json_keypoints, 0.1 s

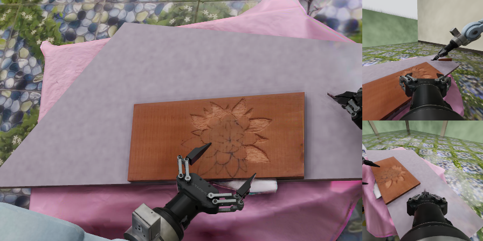R 451 -306 48, 51 46 -73, 68 -73 2, 3. L 350 -99 94, 67 -62 -42, -68 -73 0, 103. Camera 115 -209 875, 38 24 -90, -6 -96 -28
{"right": {"points": [390.2, -361.0, 135.8, 443.5, -297.4, 48.3, 459.4, -314.5, 48.6]}, "left": {"points": [270.2, -24.9, 143.5, 308.4, -144.1, 93.4, 392.1, -54.0, 93.7]}}

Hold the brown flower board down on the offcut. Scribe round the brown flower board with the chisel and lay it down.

{"right": {"points": [391.6, -357.6, 130.9, 447.4, -295.7, 44.0, 460.6, -310.7, 44.1]}, "left": {"points": [270.3, -24.9, 143.6, 308.2, -144.3, 93.4, 392.3, -53.8, 93.7]}}
